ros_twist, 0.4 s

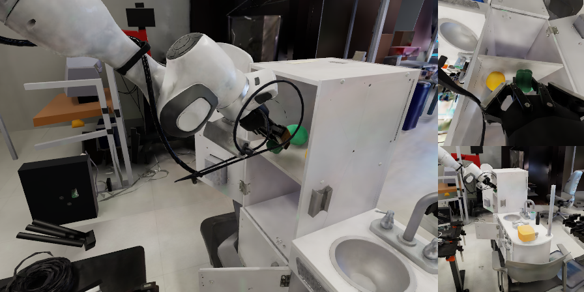R 708 220 468, 70 21 -69, -31 95 -3, 43. Camera 404 -304 733, 24 87 -43, 96 -27 0

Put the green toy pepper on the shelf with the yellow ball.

twist: {linear: {x: 0.021, y: 0.006, z: -0.015}, angular: {x: 0.00, y: 0.00, z: 0.00}}
gripper: {position: 0.004}
